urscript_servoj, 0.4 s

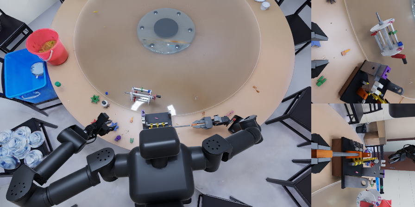R joints -58 -68 135 -71 -61 -74 48, 220 -279 111, -1 97 -25, 100 1 0, 14. L joints -59 117 -83 -149 63 28 -15, 255 289 219, 36 -44 -82, -77 -64 0, 37. Camera 10 4 1258, 33 -1 -94, -9 -100 -2
servoj([-1.0143, -1.1789, 2.3530, -1.2476, -1.0705, -1.2846, 0.8317]) # right
rq_move(221) # right
servoj([-1.0360, 2.0450, -1.4412, -2.5940, 1.0914, 0.4919, -0.2597]) # left
rq_move(167) # left

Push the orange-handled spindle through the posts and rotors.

servoj([-0.9470, -1.1948, 2.2680, -1.2215, -1.1163, -1.2830, 0.9149]) # right
rq_move(255) # right
rq_move(164) # left
